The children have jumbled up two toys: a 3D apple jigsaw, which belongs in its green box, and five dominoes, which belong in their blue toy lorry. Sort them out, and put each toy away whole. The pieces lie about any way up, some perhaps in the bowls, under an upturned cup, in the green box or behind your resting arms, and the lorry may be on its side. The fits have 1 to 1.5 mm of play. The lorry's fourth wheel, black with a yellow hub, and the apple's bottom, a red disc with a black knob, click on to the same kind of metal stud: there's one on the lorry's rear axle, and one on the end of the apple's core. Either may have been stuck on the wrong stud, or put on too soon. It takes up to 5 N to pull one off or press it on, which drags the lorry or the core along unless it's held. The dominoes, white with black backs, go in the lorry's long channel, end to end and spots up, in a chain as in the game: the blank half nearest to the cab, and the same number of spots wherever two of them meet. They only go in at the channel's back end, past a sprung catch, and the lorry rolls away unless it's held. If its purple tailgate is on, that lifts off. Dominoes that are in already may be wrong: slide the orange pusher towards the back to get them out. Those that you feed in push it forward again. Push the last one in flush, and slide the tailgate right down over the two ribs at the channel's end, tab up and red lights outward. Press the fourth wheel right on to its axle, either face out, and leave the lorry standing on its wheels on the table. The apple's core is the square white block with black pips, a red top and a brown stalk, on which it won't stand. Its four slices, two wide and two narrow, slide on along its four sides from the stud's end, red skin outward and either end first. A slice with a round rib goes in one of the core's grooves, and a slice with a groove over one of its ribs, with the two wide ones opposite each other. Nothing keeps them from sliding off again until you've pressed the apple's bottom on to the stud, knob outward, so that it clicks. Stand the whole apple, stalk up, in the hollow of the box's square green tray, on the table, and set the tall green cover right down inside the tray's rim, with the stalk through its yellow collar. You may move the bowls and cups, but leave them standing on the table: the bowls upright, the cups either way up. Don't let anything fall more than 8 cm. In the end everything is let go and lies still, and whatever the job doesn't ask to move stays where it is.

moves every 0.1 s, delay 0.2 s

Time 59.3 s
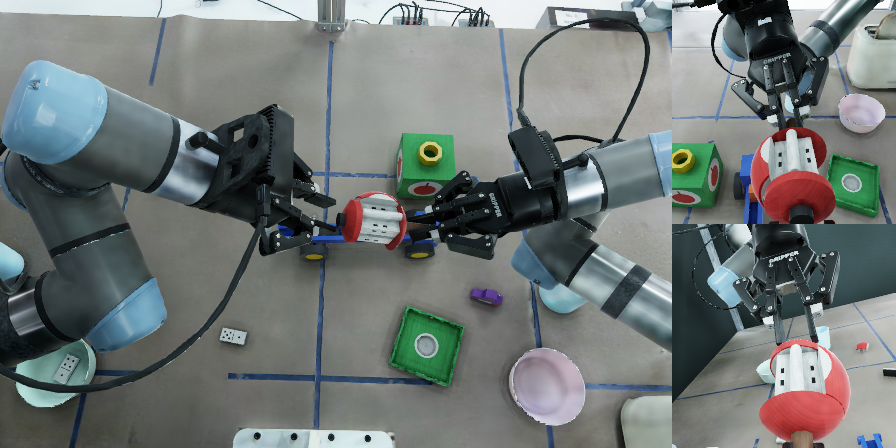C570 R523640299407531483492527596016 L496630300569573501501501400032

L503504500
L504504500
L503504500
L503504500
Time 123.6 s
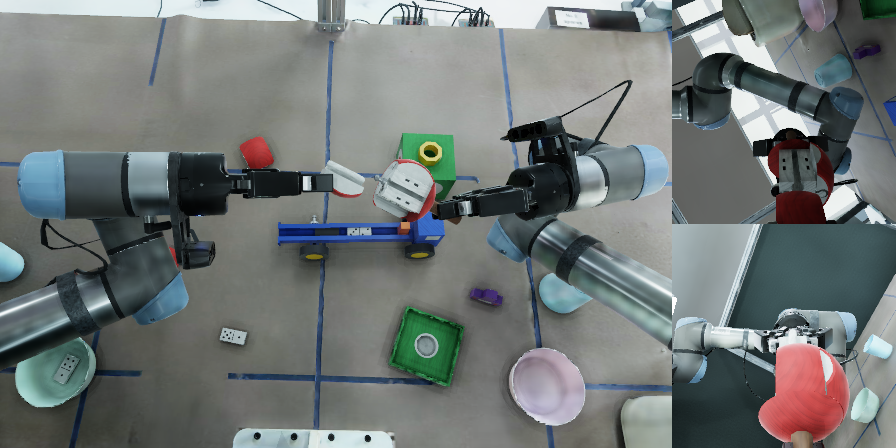C570 R531634304403491476482590540016 L496624309598515510482588544034

L506504499
L505504499
L505504499
L504504499
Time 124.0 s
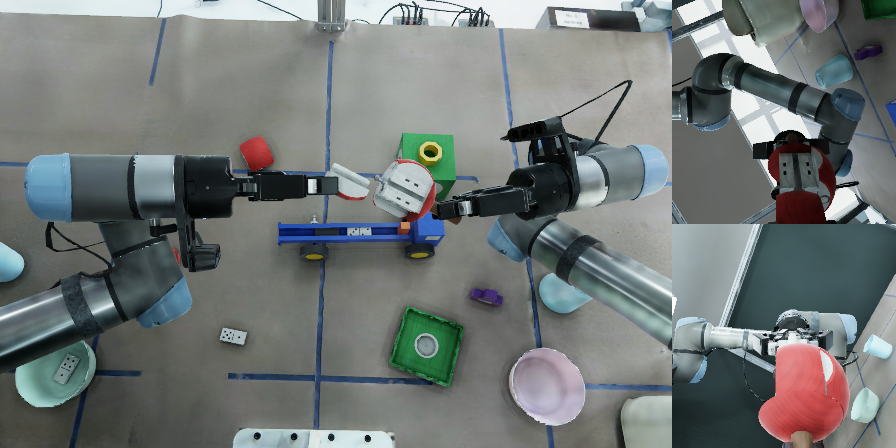C570 R531634304403491476482590540016 L498625308598515510482588544034

L504504499
L504504500
L504503500
L503503500
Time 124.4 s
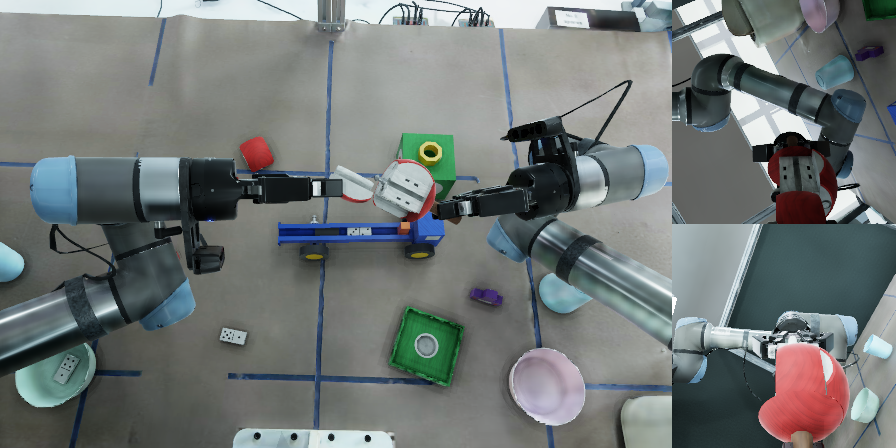C570 R531634304403491476482590540016 L499625308598515510482588544034

L503503500
L503503500
L503503500
L503503500
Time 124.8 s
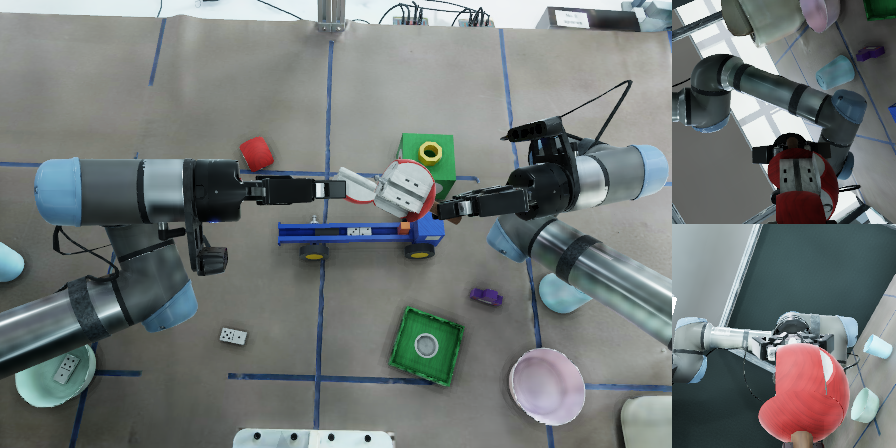C570 R531634304403491476482590540016 L500625307598515510482588544034

L503503500
L503504500
L502503500
L501502500
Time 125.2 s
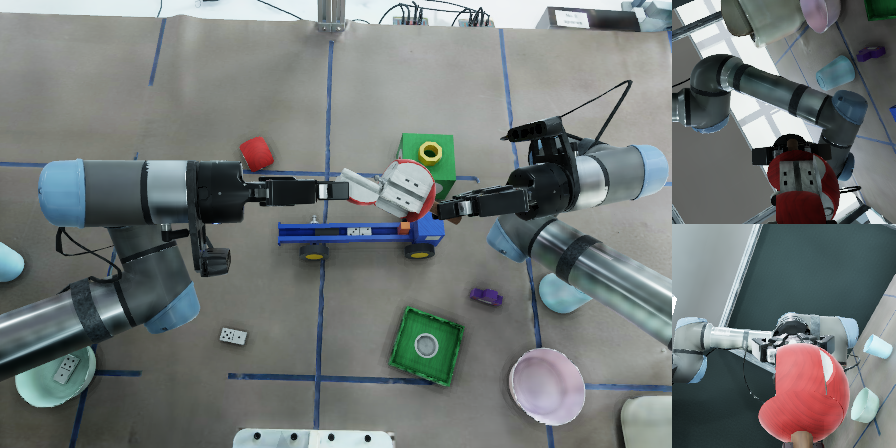C570 R531634304403491476482590540016 L501626307598515510482588544034

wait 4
L500502501
L500502501
L500502501
hold
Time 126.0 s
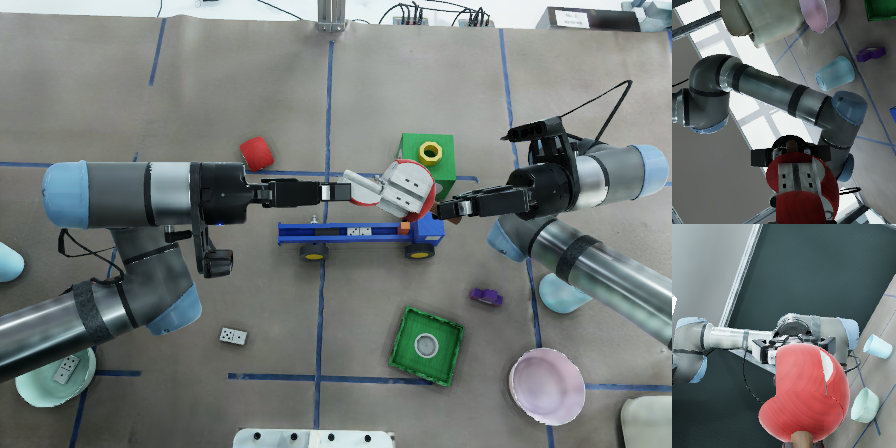C570 R531634304403491476482590540016 L502626307598515510482588544034

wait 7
L501500499
hold
L502501499
L502501499
L502500499
L502501500
L502501500
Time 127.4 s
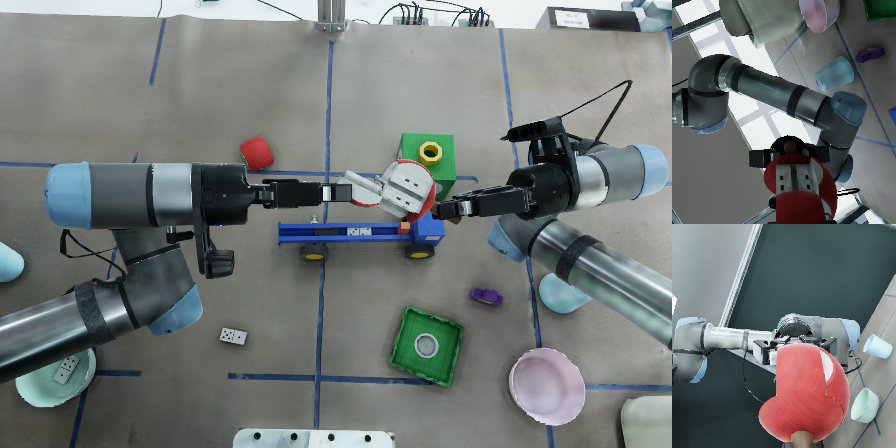C570 R531634304403491476482590540016 L502627307598515510482588544034

L503501500
L503502499
L504502499
L504502499
L504502498
L504502498
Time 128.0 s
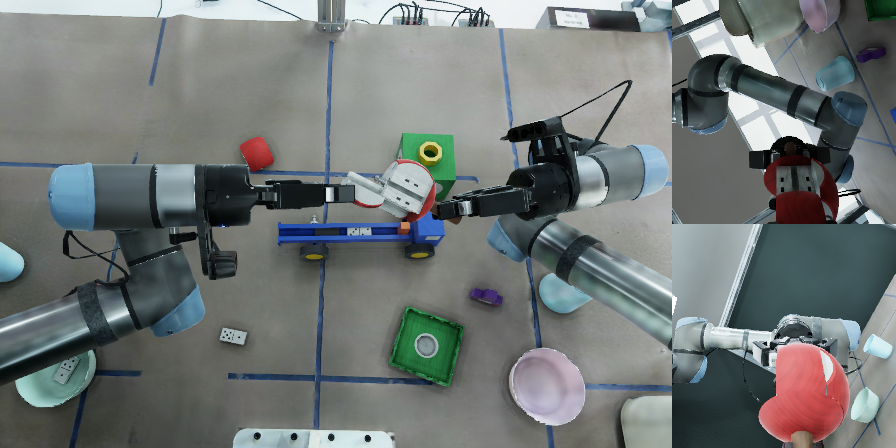C570 R531634304403491475482590540016 L503627307598515510482588544034

L503501499
L503501499
L503501499
L503501499
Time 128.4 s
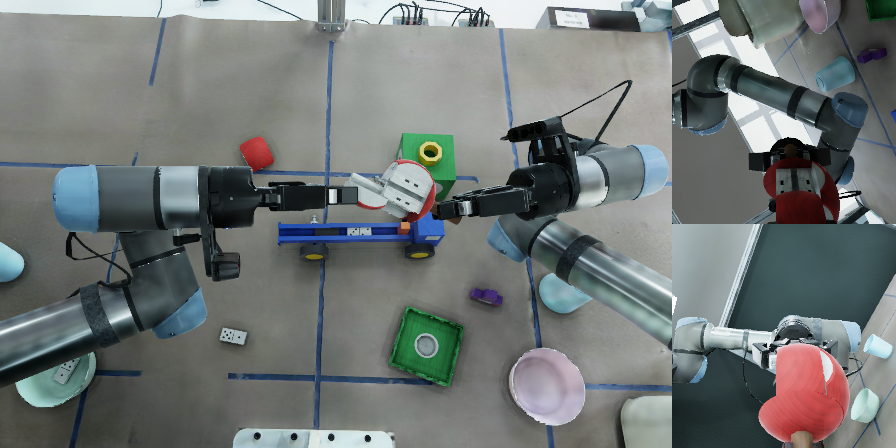C570 R531634304403491475482590540016 L504628306598515510482588544034

L503501499
L503501499
L504502499
L504502499
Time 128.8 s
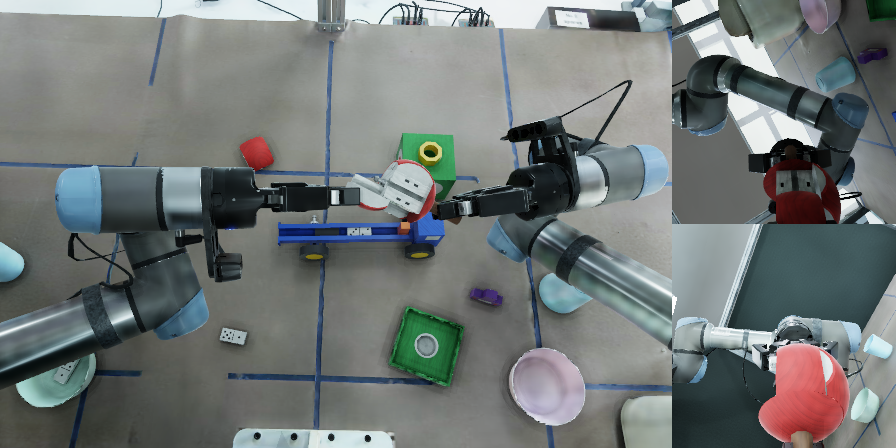C570 R531634304403491475482590540016 L505628306598515510482588544034

L503501499
L502501499
L502501499
L502501499
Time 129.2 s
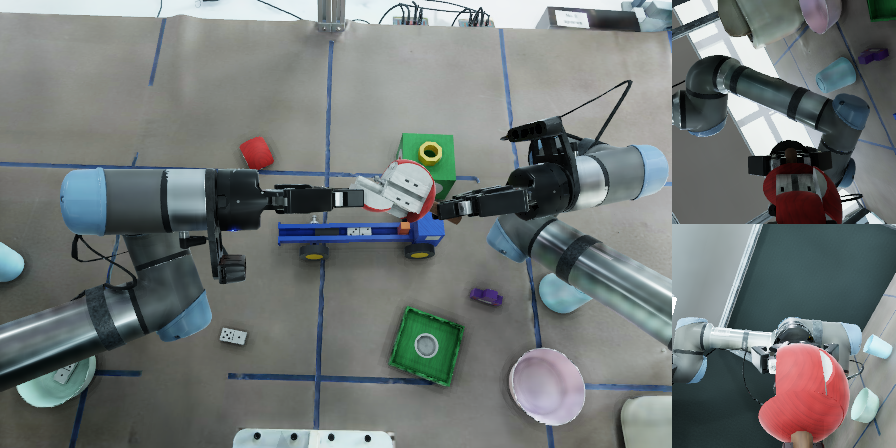C570 R531634304403491476482590540016 L506628306598515510482588544034

L502501499
L502501499499499500490
L502501499
L503501499
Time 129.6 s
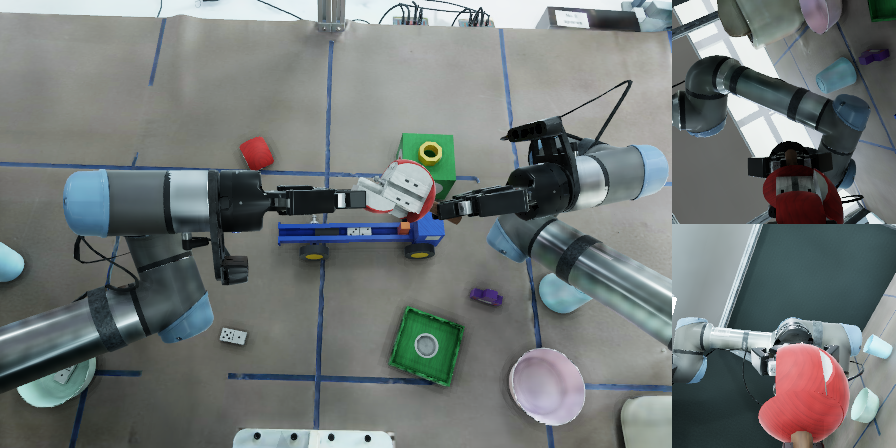C570 R531634304403491476482590540016 L506628305598515510482588544034

hold
hold
L502500500
L502500500
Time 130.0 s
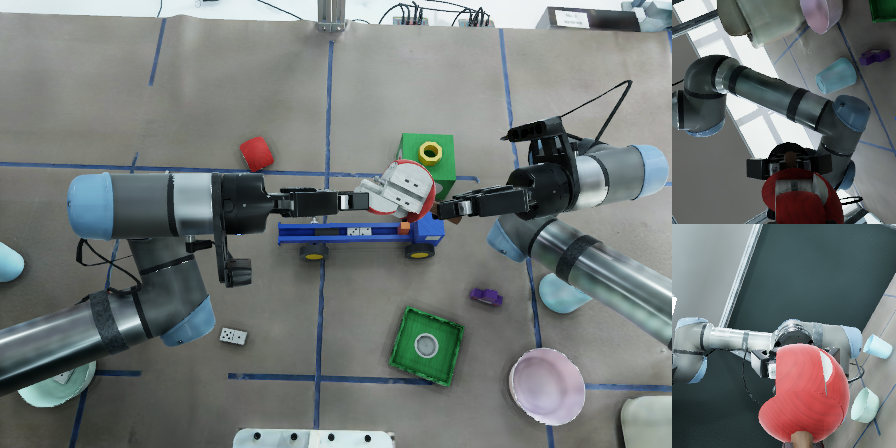C570 R531634304403491476482590540016 L507629305598515511482588543034

L502500499
L502501499
L502501499
L502501499
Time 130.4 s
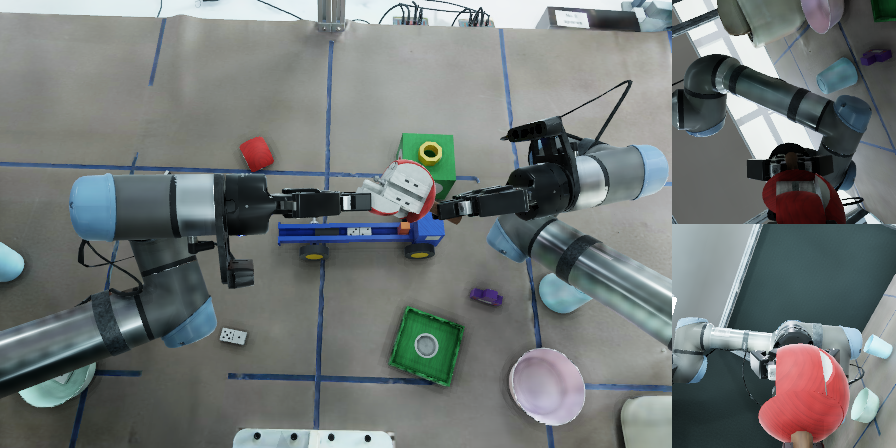C570 R531634304403491476482590540016 L508629305598515511482588543034

L503501499
L503501499
L503501499
L503501499
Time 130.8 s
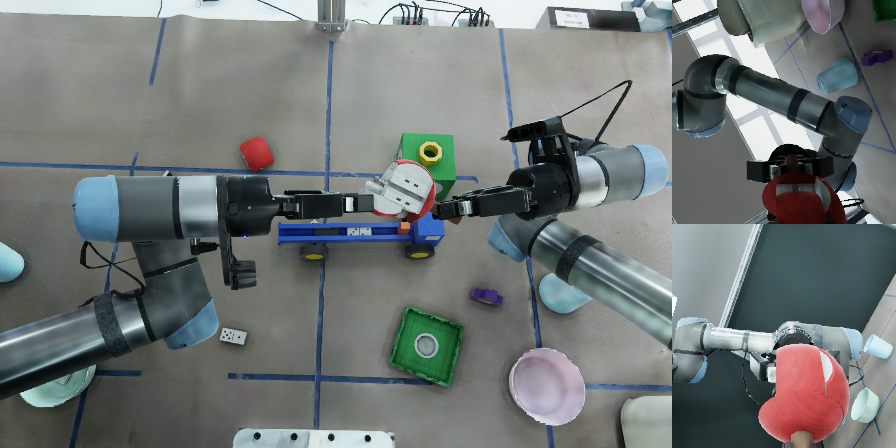C570 R531634304403491476482590540016 L509629305598515511482588543034

L503501499
L503501499
L502501500
L502501500501500501490
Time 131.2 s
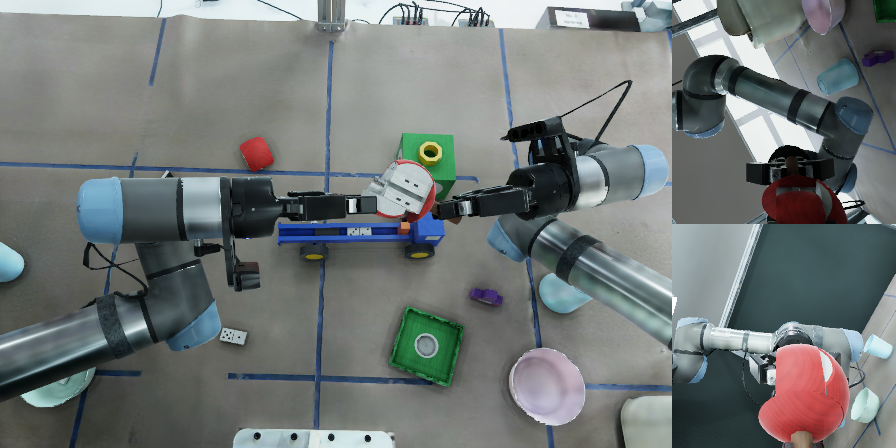C570 R531634304403491476482590540016 L510630304598515511482588543034

L502501500
L502501500
L502501500
hold
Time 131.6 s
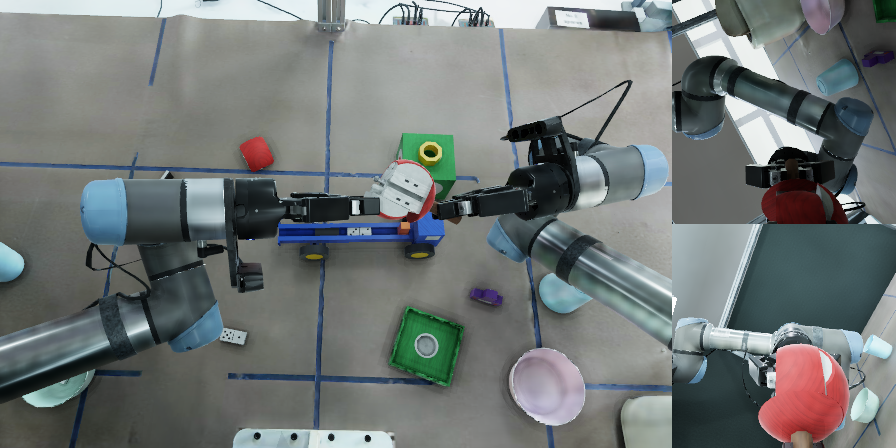C570 R531634304403491476482590540016 L511630304598516511481588543034

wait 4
L500500500
hold
hold
hold
L500500500500500500514
L500500500500500500509
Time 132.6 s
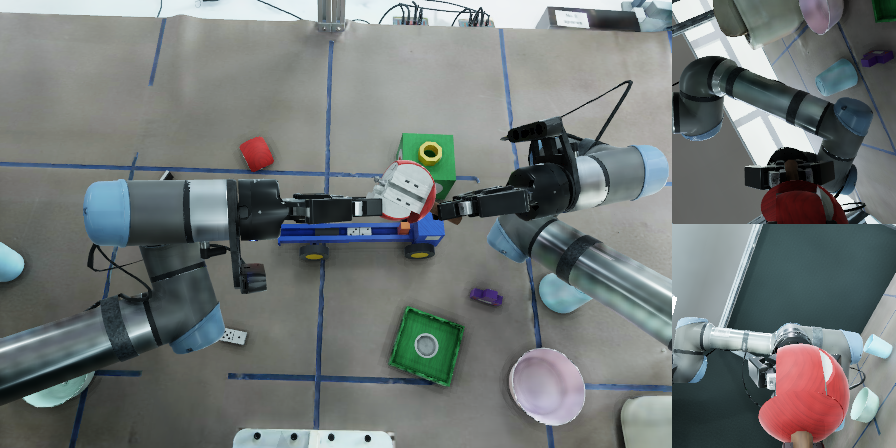C570 R531634304403491475482590540016 L511630304598516511481588544034

L500500500500500500509
L499500500500500500509
L499499500500500500507
L498500501
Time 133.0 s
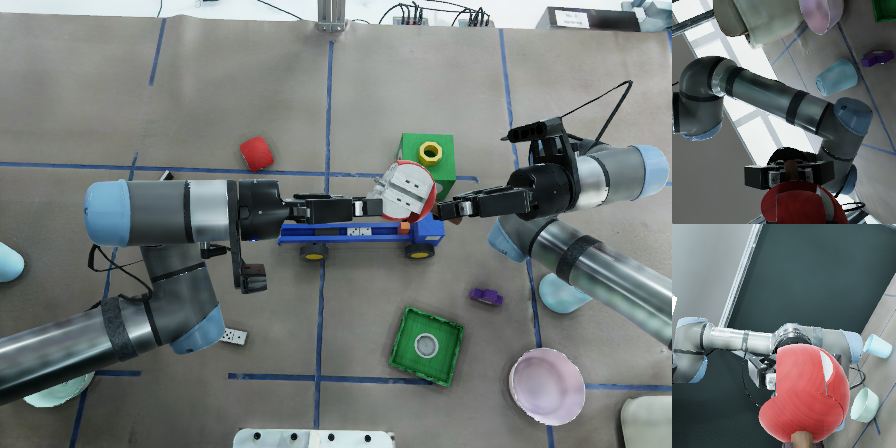C570 R531634304403491475482590540016 L512630304598516511481588544040

L498500501
L498500501
L498500501
L498500501
L498500501
L498500501
L498500501
L496499501
L495499502
L494498502
L493498503
L492498503
L492498504
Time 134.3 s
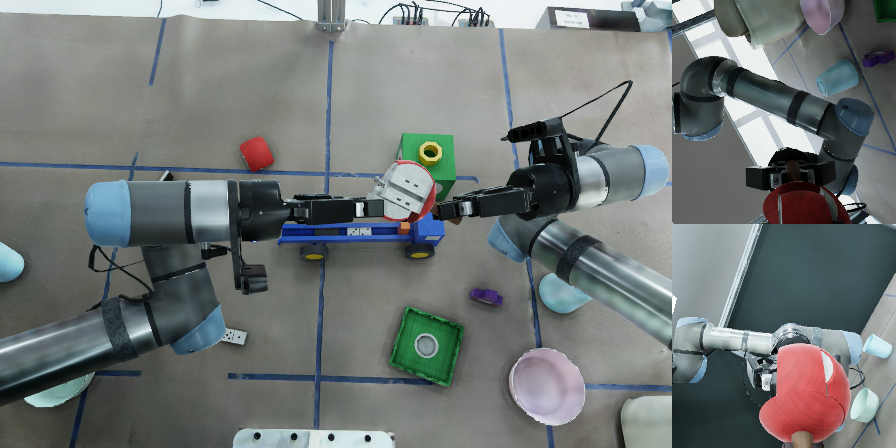C570 R531634304403491476482590540016 L512630303598516511481588544043

L492498503
L492498503
L492498503
L492498503
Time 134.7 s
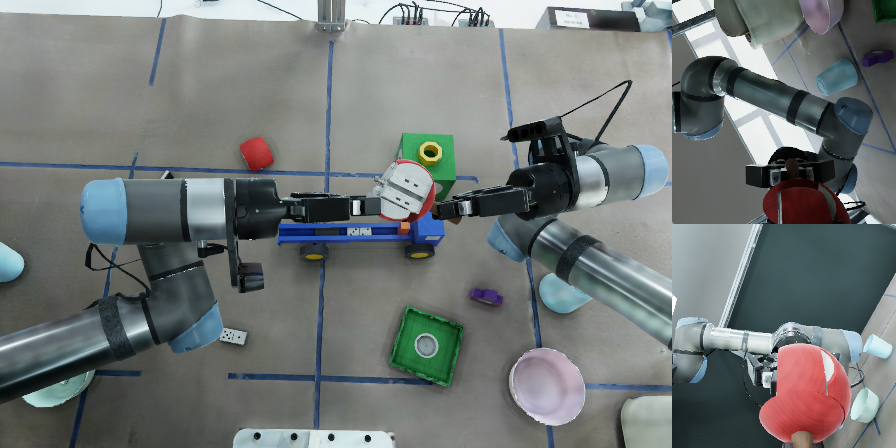C570 R531634304403491476482590540016 L511630304598516511481588544043

L492498503
L493498503
L493498503
L493498503
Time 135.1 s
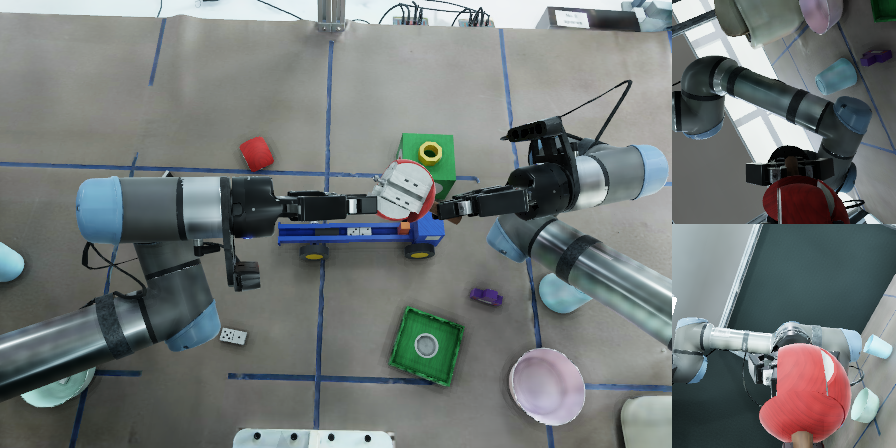C570 R531634304403491476482590540016 L510629304598516511481588544043

L493498503
L493498503
L494499502500500500468
L495499502500500500468
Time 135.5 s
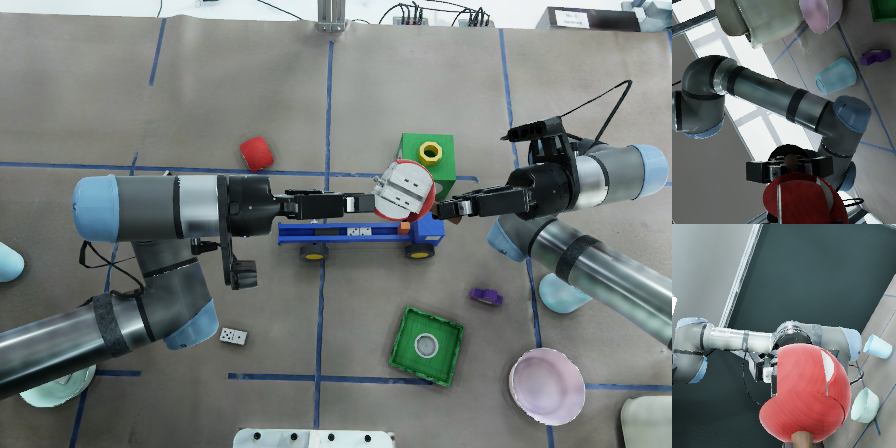C570 R531634304403491476482590540016 L509629305598516511481588544043

L496499502500500500468
L497500501
L499500501500500500480
L500500500500500500495
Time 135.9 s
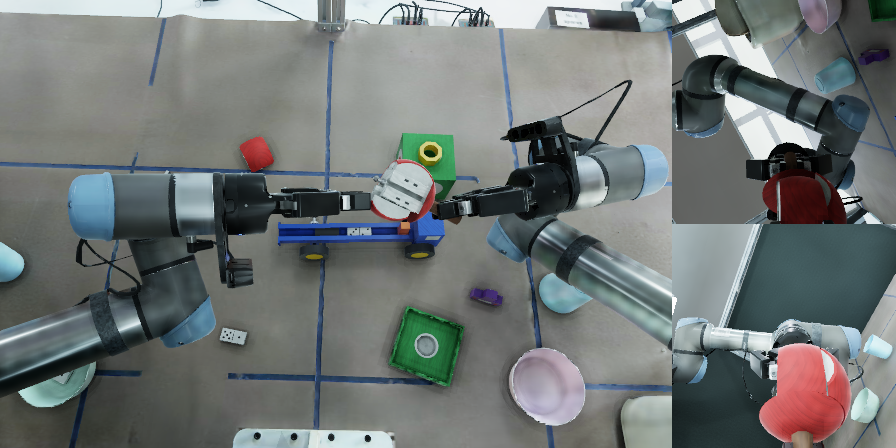C570 R531634304403491476482590540016 L508629305598516511481588544023

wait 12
L500500500
L501501500
L502501499
L503502499
L503502499
L503502499
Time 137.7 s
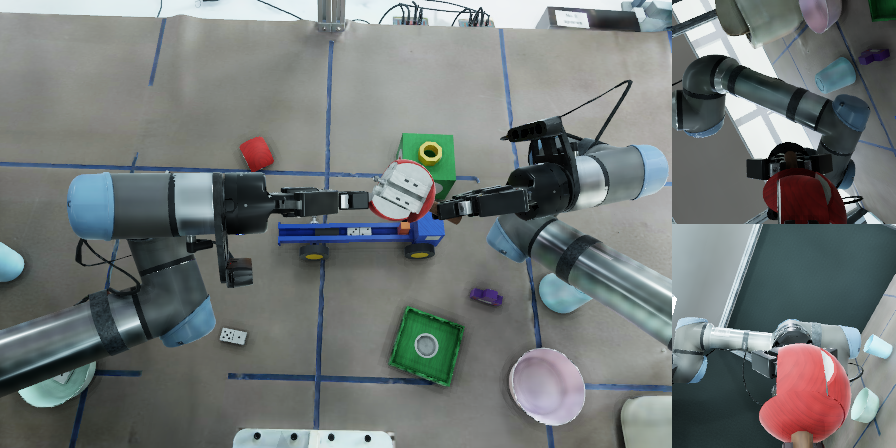C570 R531634304403491476482590540016 L508629305598516511481588544011

L503502499
L503502499
L503502499
L503502499
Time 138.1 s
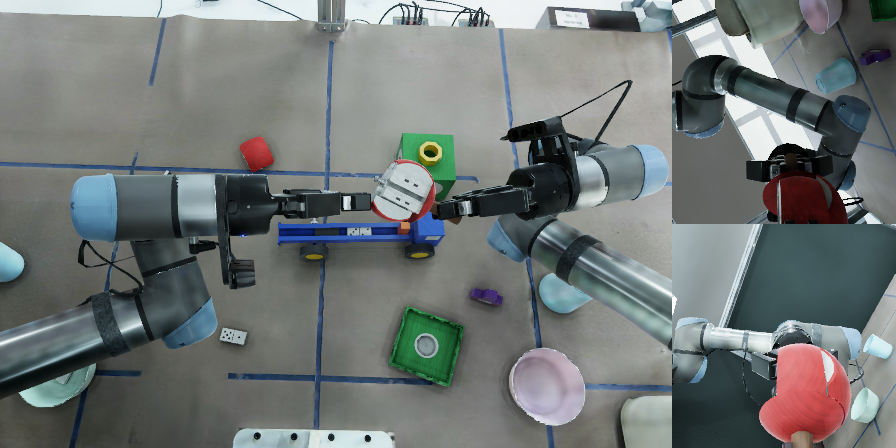C570 R531634304403491476482590540016 L508629305598516511481588544011

L503502499
L503502499
L503501499
L502501500
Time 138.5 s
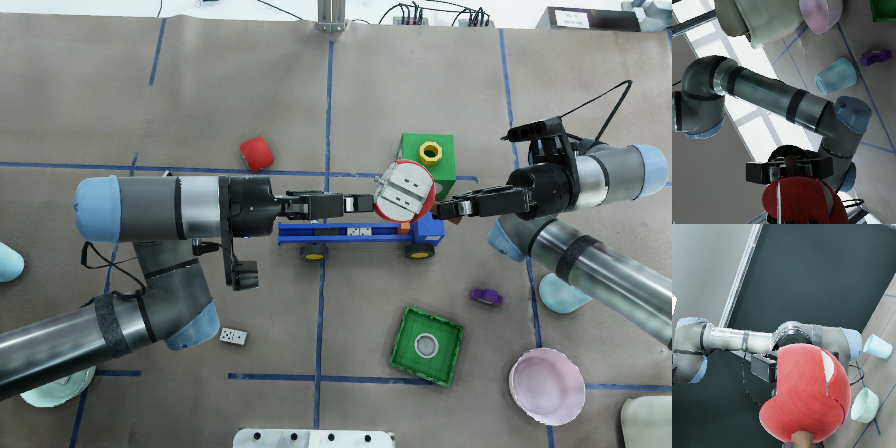C570 R531634304403491476482590540016 L509630304598516511481588544011

L502500500
L502500500
L502500500
L500500500
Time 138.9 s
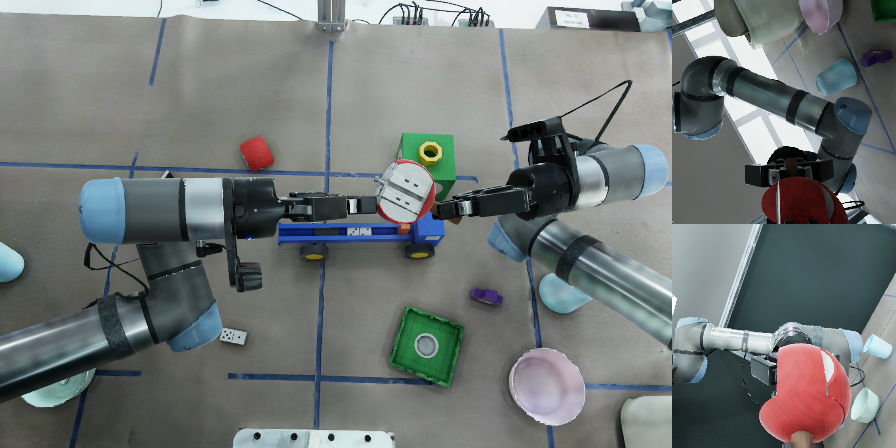C570 R531634304403491476482590540016 L510630304598516511481588544011

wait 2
R499499501 L498499500
R499499501 L497499500
R498499501 L496499499
R498499501 L495498499
R498499501 L495498499
L495499499
L496499500
L496499500
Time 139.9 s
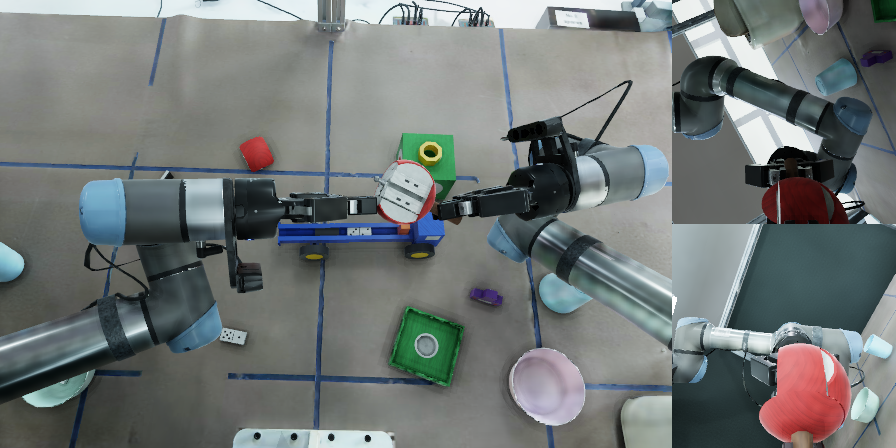C570 R531634304403491475482590540016 L510630304598516511481588544011

L497499500
L498499501
L498499501
hold
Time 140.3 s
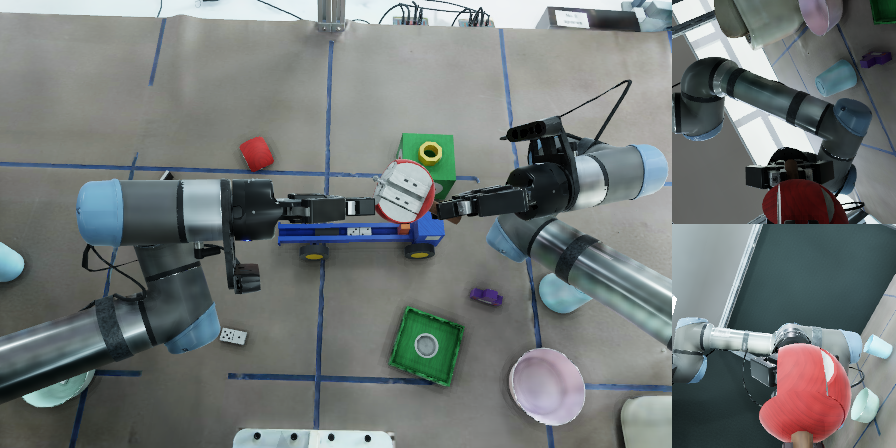C570 R531634304403491475482590540016 L510630304598516511481588544011

hold
hold
hold
hold
